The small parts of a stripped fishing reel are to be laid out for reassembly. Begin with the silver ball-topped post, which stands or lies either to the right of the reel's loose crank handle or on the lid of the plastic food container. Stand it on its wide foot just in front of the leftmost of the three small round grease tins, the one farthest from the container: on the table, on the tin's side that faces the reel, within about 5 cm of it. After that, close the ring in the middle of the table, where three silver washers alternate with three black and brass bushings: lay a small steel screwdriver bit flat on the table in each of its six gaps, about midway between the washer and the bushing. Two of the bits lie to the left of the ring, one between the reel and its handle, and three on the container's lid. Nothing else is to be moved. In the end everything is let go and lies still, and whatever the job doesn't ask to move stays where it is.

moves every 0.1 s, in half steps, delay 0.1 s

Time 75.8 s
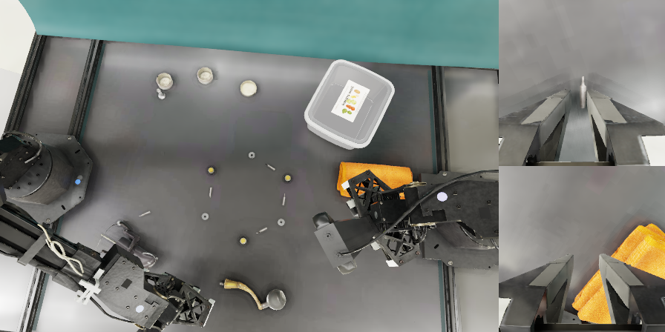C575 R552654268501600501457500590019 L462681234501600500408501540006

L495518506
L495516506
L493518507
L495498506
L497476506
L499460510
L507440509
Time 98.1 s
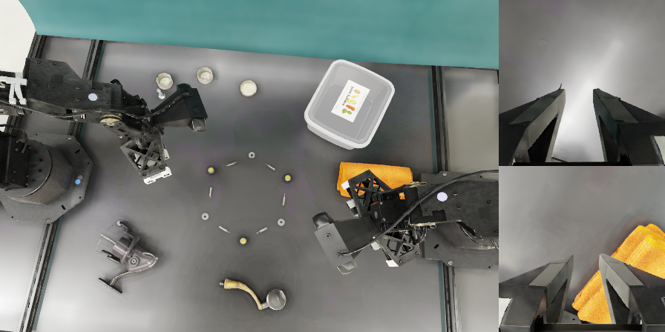C575 R552654268501600501457500590019 L452655302499600499538500408019

done
